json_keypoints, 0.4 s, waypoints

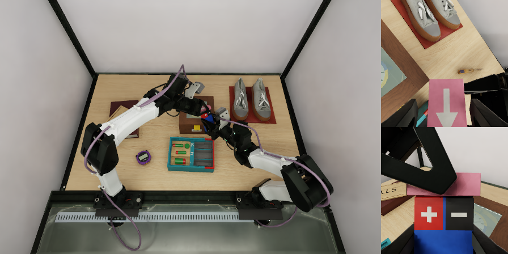R 309 -82 200, 73 67 -13, 67 -74 -7, 42. L 330 -59 242, 22 -75 -62, -60 -61 52, 50. Camera -179 -1 961, 50 -1 -86, 0 -100 1
{"right": {"points": [220.9, -162.7, 215.0, 288.1, -59.3, 202.0, 329.6, -105.6, 197.7]}, "left": {"points": [304.2, 31.4, 316.7, 309.1, -80.0, 260.0, 351.7, -37.3, 223.7]}}

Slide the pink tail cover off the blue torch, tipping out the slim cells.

{"right": {"points": [220.9, -162.7, 214.6, 302.2, -75.0, 200.1, 315.5, -89.9, 198.7]}, "left": {"points": [304.1, 31.2, 318.2, 322.0, -67.3, 250.5, 339.2, -50.0, 235.9]}}
